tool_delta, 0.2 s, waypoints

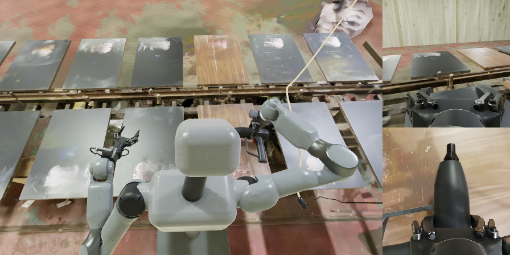R 350 1086 631, -10 99 12, 15 -10 98, 69. L -338 972 599, 24 25 94, 97 1 -25, 89. Camera 1171, 0 85 53, 100 0 0

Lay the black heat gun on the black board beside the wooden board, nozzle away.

R502504495499500500459
